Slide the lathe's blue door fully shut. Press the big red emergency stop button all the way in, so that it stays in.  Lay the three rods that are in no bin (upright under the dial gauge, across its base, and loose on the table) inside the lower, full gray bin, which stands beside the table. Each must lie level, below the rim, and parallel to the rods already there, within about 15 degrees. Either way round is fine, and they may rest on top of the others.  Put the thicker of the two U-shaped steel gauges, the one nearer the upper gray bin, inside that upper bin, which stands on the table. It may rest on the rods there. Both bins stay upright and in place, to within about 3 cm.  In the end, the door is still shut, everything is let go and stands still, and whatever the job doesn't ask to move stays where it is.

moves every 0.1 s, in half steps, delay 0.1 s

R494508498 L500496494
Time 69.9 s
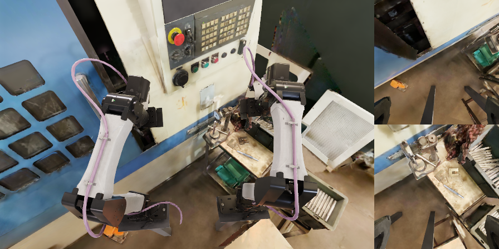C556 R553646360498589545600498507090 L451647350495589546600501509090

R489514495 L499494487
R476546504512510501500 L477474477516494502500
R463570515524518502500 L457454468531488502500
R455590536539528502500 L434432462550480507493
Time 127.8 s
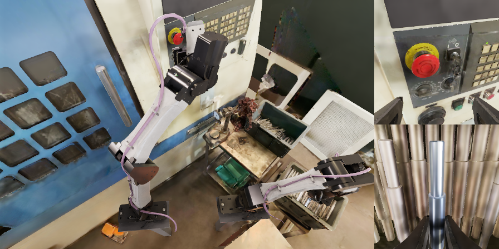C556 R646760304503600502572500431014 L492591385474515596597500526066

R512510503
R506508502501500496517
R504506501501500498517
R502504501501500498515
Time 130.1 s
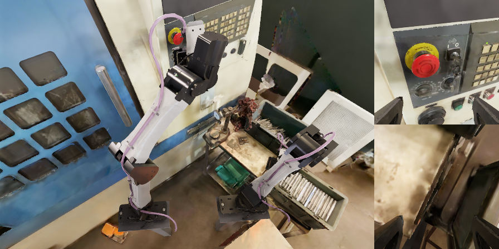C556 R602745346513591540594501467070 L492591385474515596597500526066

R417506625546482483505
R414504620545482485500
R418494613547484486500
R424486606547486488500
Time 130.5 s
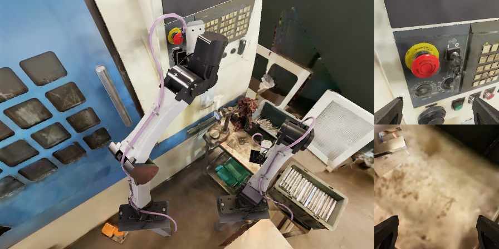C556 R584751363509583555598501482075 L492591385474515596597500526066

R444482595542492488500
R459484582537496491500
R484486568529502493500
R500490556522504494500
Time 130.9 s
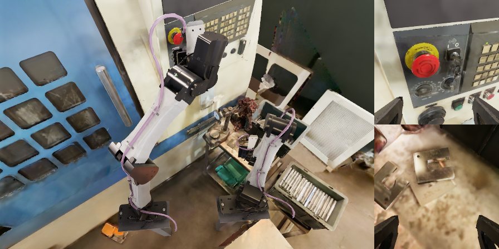C556 R574753375505574567600501491075 L492591385474515596597500526066

R507488535516506494500
R507492519512506495500
R504492507507506496500
R503492505505506497500
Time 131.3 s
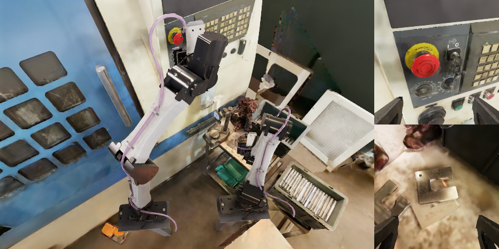C556 R575753379506571570600501491075 L492591385474515596597500526066

R503490505505506497500
R503490505505506497500
R503490505505506497500
R503490505505504497500
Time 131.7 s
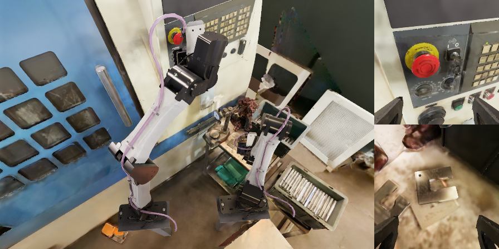C556 R575753379507571570600501490075 L492591385474515596597500526066

R503490505505504497500
R501490502505504497500
R501490502505504497500
R501490502505504497500
R501490502505504497500
R501490502505504497500
R501490502505504497500
R502492501503504497500
R501494498
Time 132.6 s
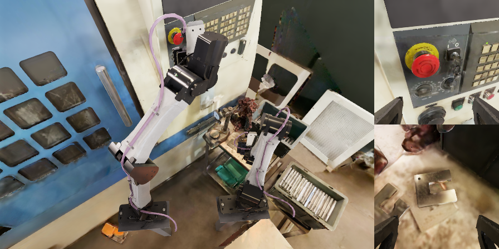C556 R575752380508570571599500489075 L492591385474515596597500526066

R501496498
hold
hold
hold
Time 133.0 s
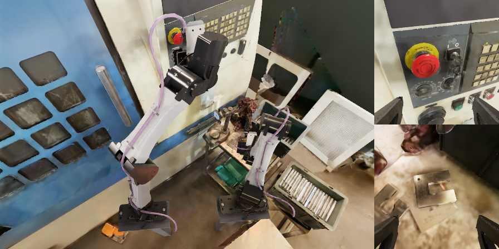C556 R575752380509570571599499488075 L492591385474515596597500526066

hold
hold
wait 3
R500502508504498499500
R498506514506498500500
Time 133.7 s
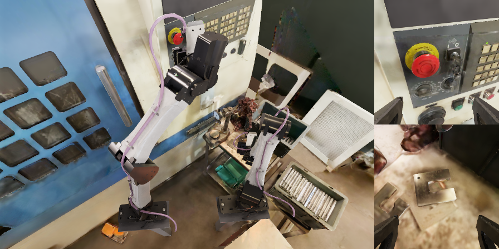C556 R575752379509570571599499488075 L492591385474515596597500526066

R500522533506496500500
R498540545506496500500
R498544545
R497540534
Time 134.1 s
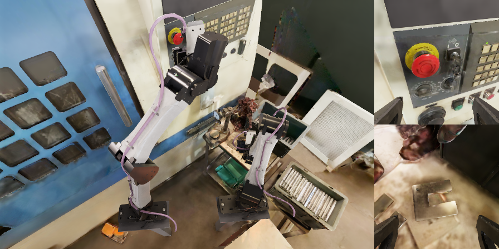C556 R575755386509566574599498490075 L492591385474515596597500526066

R499532520
R503530513
R502532507
R501534502
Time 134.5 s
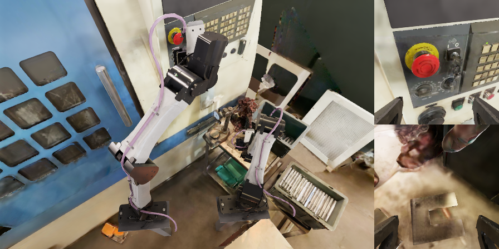C556 R575758390509565576599498490075 L492591385474515596597500526066

R498532499495500503500
R497530497493500502500
R497524495495500503500
R498522493495500503500
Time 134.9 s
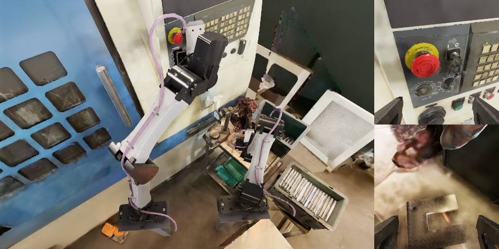C556 R576759391509565576599498490075 L492591385474515596597500526066

R498522491493500502460
R498520491495500503460
R498520491495500503460
R499520489493502502464
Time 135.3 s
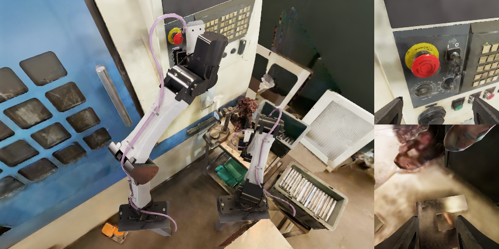C556 R575759392508564576600499490026 L492591385474515596597500526066

R499520489493502502474
R499520489493500502500
R498520491493500502500
R498520491493500502500
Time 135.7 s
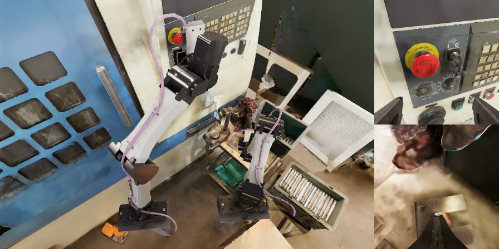C556 R576759392509564576599499490000 L492591385474515596597500526066

R498520491493500502500
R498520491493500502500
R498520491493500502500
R499520489493500502500
R497520487493500502500
R495520486493500502500
R495520486493500502500
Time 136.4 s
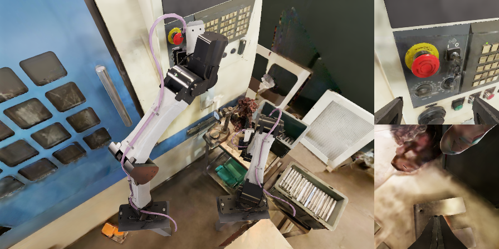C556 R576759392509564576599499490000 L492591385474515596597500526066

R495520486493500502500
R496520484493500502500
R496520484493500502500
R496520484493500502500
R496520484491500502500
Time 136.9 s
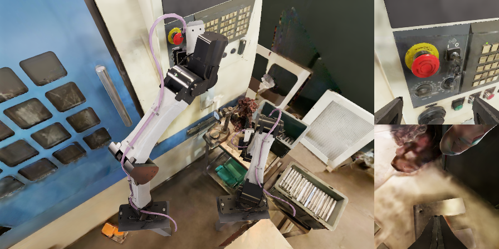C556 R576759392509563577599498490000 L492591385474515596597500526066

R496520484491500504500
R496520484491500504500
R496516484491500504500
R496514484491500504500
R496504482493496502521
R499494481493494502521
R499486479495488503540
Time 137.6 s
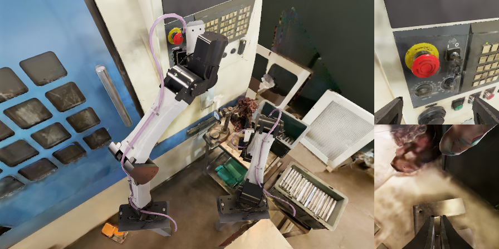C556 R576759392509563577599498490020 L492591385474515596597500526066

R499478479499480502540
R503474482504474501540
R505466489508468500523
R504464499511472499510
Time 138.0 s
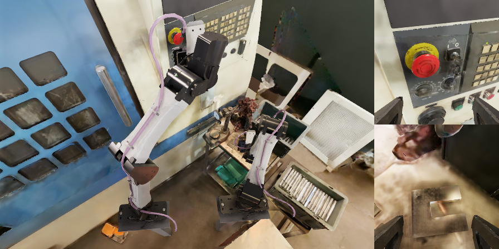C556 R577760387502566575600501497073 L492591385474515596597500526066

R500460508513476497500
R494460515514482495500
R493464517513486497500
R497464518511490497500
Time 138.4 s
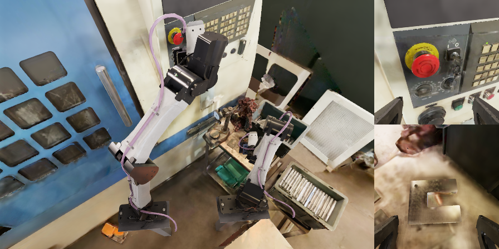C556 R578759386497565576600501503075 L492591385474515596597500526066

R500466516511492497500
R499470518511492497500
R501472519511494497500
R501484521511494497500
R502494523511494497500
R502502523511494497500
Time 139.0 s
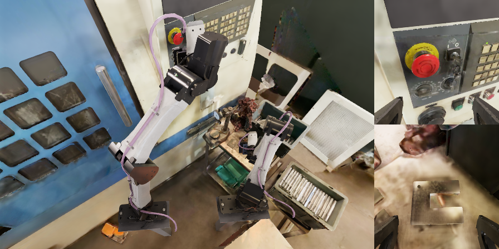C556 R578759387497564576600501504075 L492591385474515596597500526066

R497510518509494498500
R496508515509494498500
R496506515509494498500
R494508509504496499500
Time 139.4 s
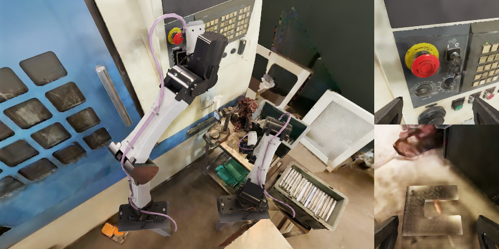C556 R578761390496562579600500505075 L492591385474515596597500526066

R493512502
R493512496
R493512494
R494512492
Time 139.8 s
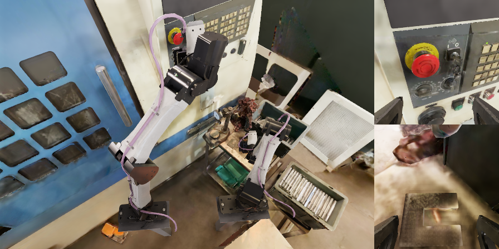C556 R578761391496560580600500505075 L492591385474515596597500526066

R494512492
R494512492
R494512492
R494512492
R494512492
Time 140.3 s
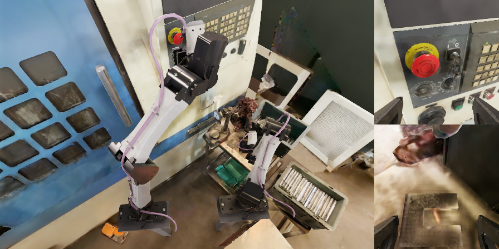C556 R578761391496560580600499505075 L492591385474515596597500526066

R494512492496498499460
R494512492496498499460
R498510491494500498460
R501512490494500498460
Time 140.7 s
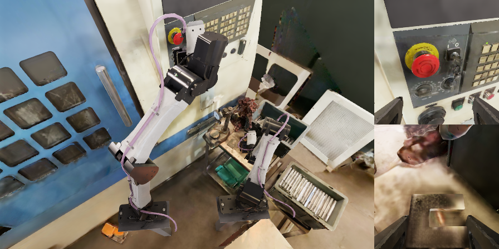C556 R577761391495559581600500507054 L492591385474515596597500526066

R501512490494500500460
R499510489494500500460
R501512490
R501512490
R501508490
R501506488
R501486482
R500468475
R500436446492492498490
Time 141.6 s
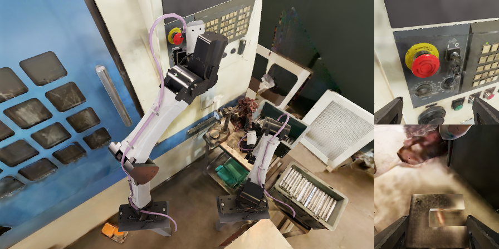C556 R577761390495560580600500507054 L492591385474515596597500526066

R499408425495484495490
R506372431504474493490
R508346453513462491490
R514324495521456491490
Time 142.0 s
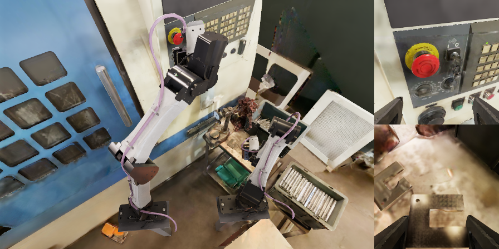C556 R577749374491568573599501512027 L492591385474515596597500526066

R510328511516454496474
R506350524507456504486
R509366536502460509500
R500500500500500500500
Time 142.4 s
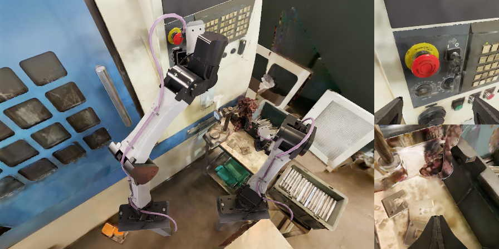C556 R584723381482562576595492530000 L492591385474515596597500526066

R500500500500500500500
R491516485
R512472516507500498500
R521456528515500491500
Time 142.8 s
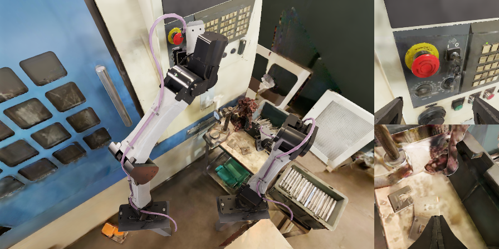C556 R582727379480565573596496529000 L492591385474515596597500526066

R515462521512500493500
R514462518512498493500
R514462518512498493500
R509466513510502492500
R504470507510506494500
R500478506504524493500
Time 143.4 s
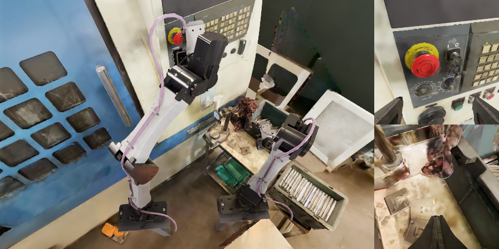C556 R583727379481566573596496529000 L492591385474515596597500526066

R498482506500542494500
R503482513495562495500
R517478521495576495500
R527478522495586495514
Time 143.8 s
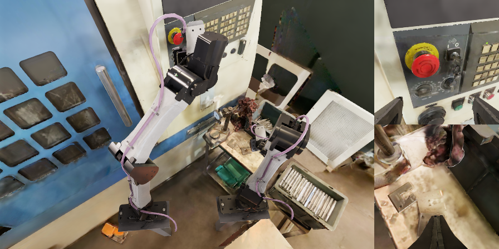C556 R577732377495574567599498510000 L492591385474515596597500526066

R530478518495592495511
R528484510496596499523
R524488502496598501515
R523494498497600505524
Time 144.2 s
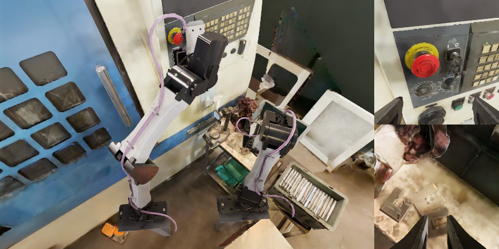C556 R575735377519580556596496473026 L492591385474515596597500526066

R524498496496600507516
R522506494495600511523
R517518484492600514516
R510520478490598516520
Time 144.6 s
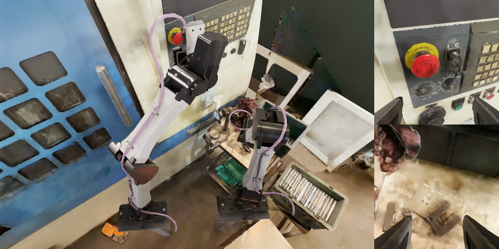C556 R576737379536585539576497435056 L492591385474515596597500526066

R502516476490596516512
R498510475492590514506
R495506474492586514500
R493504471493578513500
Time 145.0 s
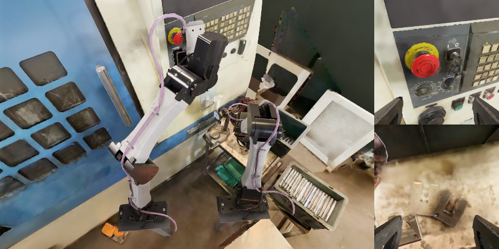C556 R574741378540590518544499410067 L492591385474515596597500526066

R493504473493572511500
R498506477495560509500
R499508479496550507500
R504508485499536504500
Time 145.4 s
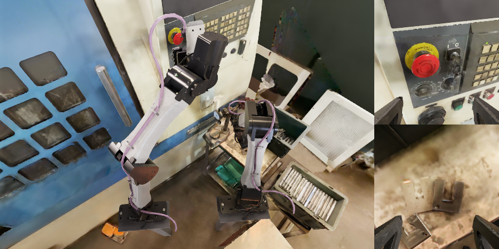C556 R573743377538592504516498401067 L492591385474515596597500526066

R505508491499526502500
R505504495501516502500
R505502495499510502500
R504500493498506501500
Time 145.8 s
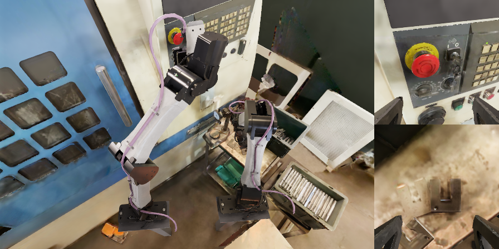C556 R573745376537593501507498400067 L492591385474515596597500526066

R503498495
R503496497
R501494496
R501494496
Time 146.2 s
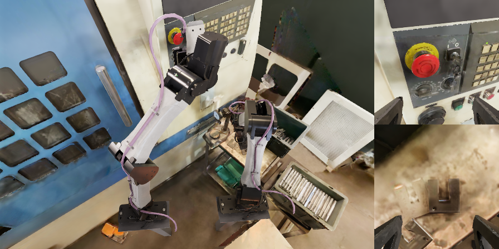C556 R573745376537593500507498400067 L492591385474515596597500526066

R502494499
R502496499
R502494499
R502496499
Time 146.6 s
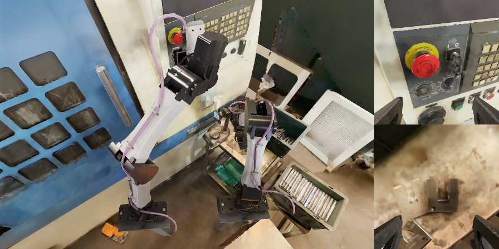C556 R573745375537593499506497400067 L492591385474515596597500526066

R502494501
R502494501
R502494501
R502496501
R502496501
R502496501
R502496501
R502496501
R502496501
R501496502
R499496502
R499496502
R499496502
R501496502
R501496502
R501496504
R503496503502498507506
R507494504501496513506
R512508503501490521500
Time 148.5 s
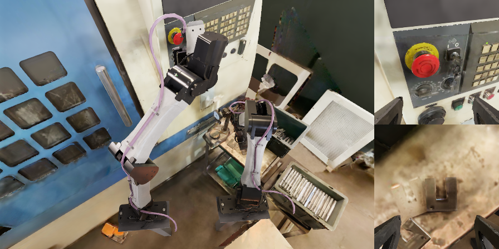C556 R573746375534594499505497400073 L492591385474515596597500526066

R518518503502486525500
R513532507504486518500
R505544512504488507500
R501552511502490501500
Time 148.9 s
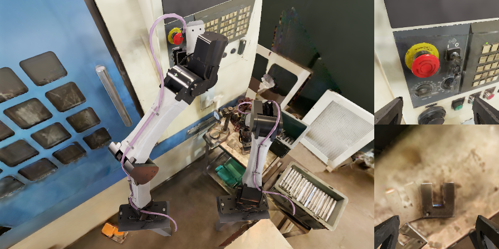C556 R577749373526597499507497400073 L492591385474515596597500526066

R501548513503490497500
R504534518507492498500
R506524524509494496500
R506520522507494496500
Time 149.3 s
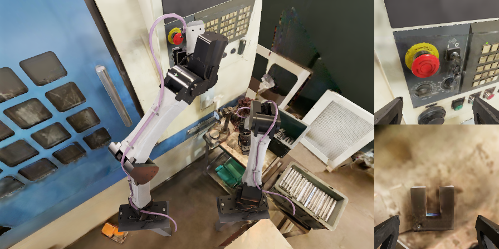C556 R576756373526597498509495401073 L492591385474515596597500526066

R507520520507496496500
R507516514505496497500
R507512514505496497500
R507506514505496497500
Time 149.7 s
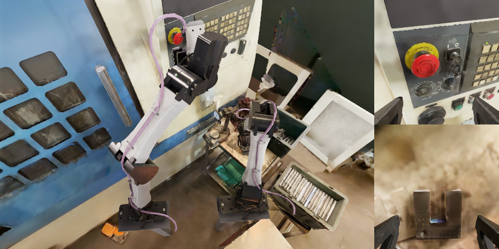C556 R577759373526597499509496401073 L492591385474515596597500526066

R505504514503496497500
R505502512503496497500
R506502510503496497500
R506502508503496497500
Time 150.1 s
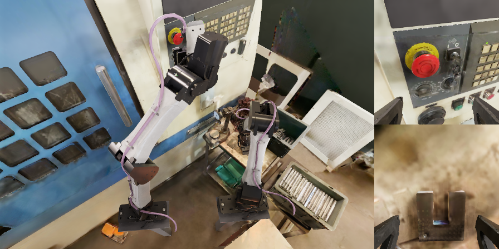C556 R577759374526597500510497400073 L492591385474515596597500526066

R505504505
R505504505
R505504505
R505504503
R503504503
R503504503
R503504503
R505504503
R505504503
R504502501
R504502501
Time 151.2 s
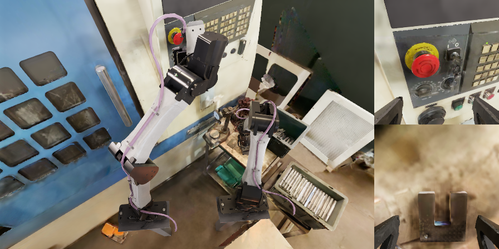C556 R577759375526597500510497401073 L492591385474515596597500526066

R504502501
R504502501
R504502501
R504502501
R504502501
R504502499
R504502499
hold
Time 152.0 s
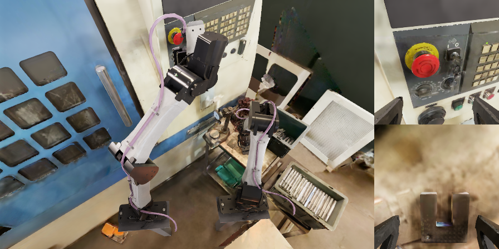C556 R577759375526596501511498401073 L492591385474515596597500526066

hold
hold
R500502494
R498502491502500501500
R495508488504502501500
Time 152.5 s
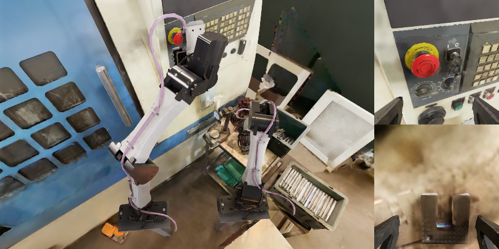C556 R577759375527596502511498401073 L492591385474515596597500526066

R491512485
R492516492503502503500
R495520497505504503500
R494520498
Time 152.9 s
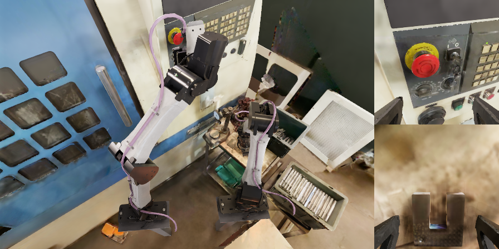C556 R577762373527596502511499401073 L492591385474515596597500526066

R493518496
R492512498
R492512498
R492512498
R494512498
R494512498503502505460
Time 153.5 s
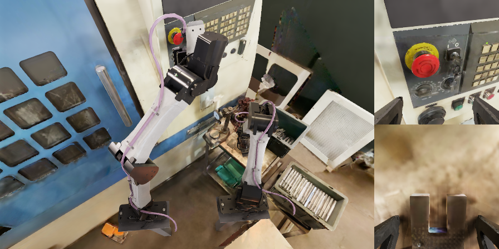C556 R577762373527596502511499401073 L492591385474515596597500526066

R494512498503502505460
R490512497503502505460
R490512497501502504460
R490512497501502504460
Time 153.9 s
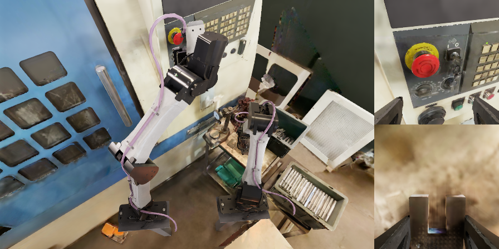C556 R577762374528596503511499401049 L492591385474515596597500526066

R491512495501502504460
R493512496
R493512496
R493512496501502504490
R493512496
R493512496501502504490
R493512496
R493512496
R493512496
R491506495
R491502495501502504490
R489476495
R485450494501502504490
R478420488504486501490
R475394491509468498490
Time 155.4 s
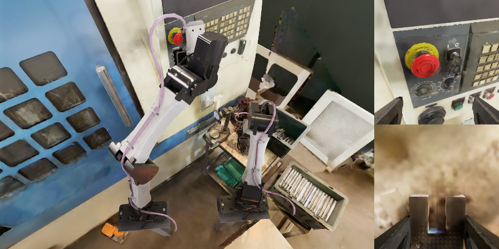C556 R576760370527596501512497401049 L492591385474515596597500526066

R488382507514444495490
R503386521512428495490
R518386534507416496490
R527380540505410497490
